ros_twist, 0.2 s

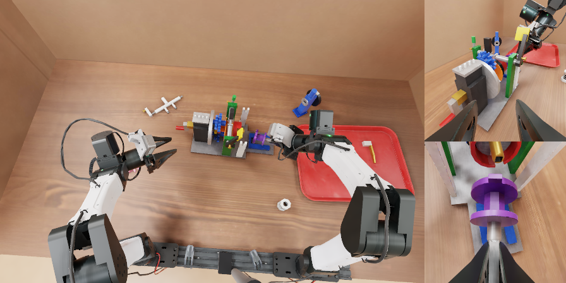R 391 -146 92, 33 58 -74, 94 -25 23, 10. L 310 195 181, 50 -86 -13, -87 -50 2, 41. Camera 36 57 868, 40 1 -92, 7 -100 2

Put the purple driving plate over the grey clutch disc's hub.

right_twist: {linear: {x: 0.032, y: -0.005, z: -0.012}, angular: {x: 0.03, y: -0.26, z: 0.32}}
right_gripper: {position: 0.000}
left_twist: {linear: {x: 0.000, y: 0.000, z: 0.000}, angular: {x: 0.00, y: 0.00, z: 0.00}}
left_gripper: {position: 0.041}
